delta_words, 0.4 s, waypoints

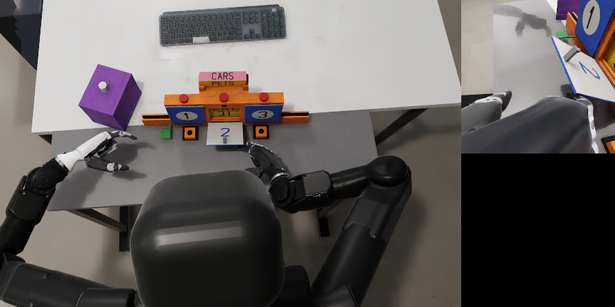R 2 1054 319, -83 54 12, 16 3 99, 68, tips -22 76 170, -24 156 176, -27 102 120, -46 104 116, -64 103 111. L -280 980 317, 91 37 -16, 22 -11 97, 70, tips -7 76 167, -7 159 176, 7 100 122, 26 105 118, 44 108 116. Camera 1146, -2 95 31, 100 2 0

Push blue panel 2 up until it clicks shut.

R left 4 up 48 away 45 tipaway 1 tipright 4 open 6t500501500i500500500r500500500l500500500 L right 1 up 1 tipright 1 open 5m500500500
